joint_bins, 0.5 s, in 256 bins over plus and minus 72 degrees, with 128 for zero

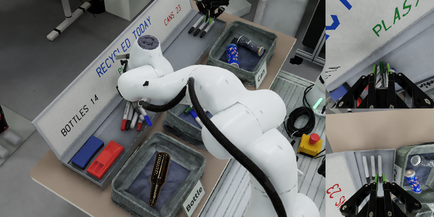R joints 29 11 -28 -113 7 124 89, 593 -402 102, 0 -1 -100, -100 1 0, 17. L joints -24 22 4 -103 7 141 6, 662 141 83, 30 -1 -95, -49 -86 -14, 35. Camera 98 865 1199, 30 -52 -80, -86 -51 1

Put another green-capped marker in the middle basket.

128 128 128 128 128 128 128 50 128 130 128 129 128 129 128 0
